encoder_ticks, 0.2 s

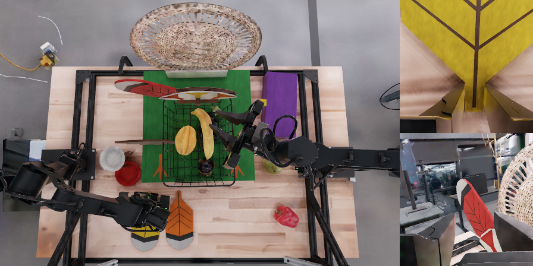R joints -5 73 50 30 23 5, 103 -48 374, 46 88 11, 88 -45 -13, 31. L joints -26 104 58 -43 0 69, -131 188 12, 0 0 -100, 9 100 0, 16. Camera -2 -3 920, 13 -1 -99, 0 -100 1
1992,2875,2614,2395,2309,2100,31,1753,3237,2710,1561,2046,2833,16

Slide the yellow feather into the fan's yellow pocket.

1992,2875,2614,2395,2309,2100,32,1755,3217,2730,1552,2039,2823,0
